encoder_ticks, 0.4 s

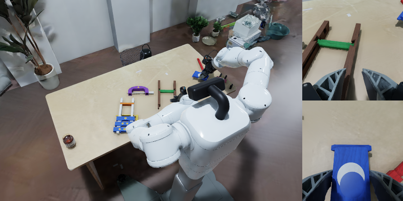R joints 1 -38 -50 -51 86 9 37, 530 -422 41, 42 28 -87, 57 -82 1, 54. L joints 49 -86 -6 -92 -80 16 73, 412 -164 64, 72 -22 -66, -29 -96 0, 24. Camera -277 364 1099, 56 -27 -78, -43 -90 0
2056,1613,1474,1467,3029,2146,2465,54,2606,1072,1978,1004,1140,2235,2883,24

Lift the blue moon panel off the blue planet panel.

1990,1579,1510,1537,3037,2134,2478,13,2606,1072,1978,1004,1140,2235,2883,24
